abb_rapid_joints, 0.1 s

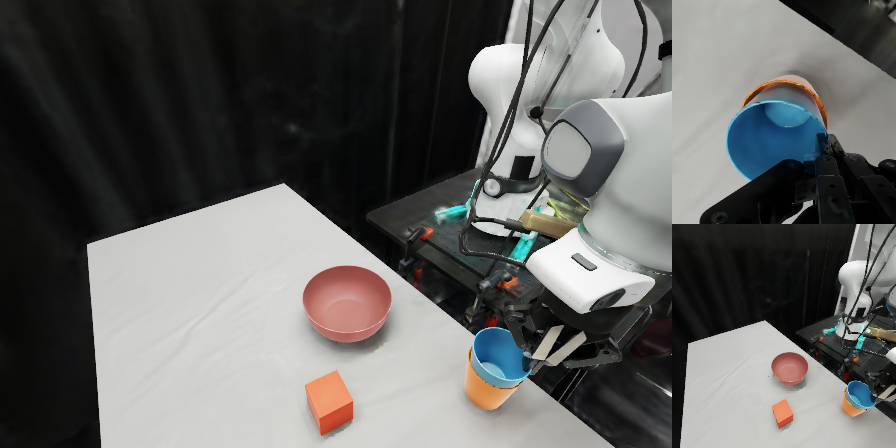R joints 25 8 15 -145 -21 151 26, 347 288 119, 7 -9 -99, -56 82 -12, 3. Camera 698 369 528, -43 -70 -56, -84 54 -3
MoveAbsJ [25.4,7.5,15.2,-145.3,-21.4,150.5,26.2], vmax, fine, tool0;
g_MoveTo 3.4;

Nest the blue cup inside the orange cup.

MoveAbsJ [25.8,11.1,14.2,-143.5,-25.3,151.5,29.7], vmax, fine, tool0;
g_MoveTo 0.3;
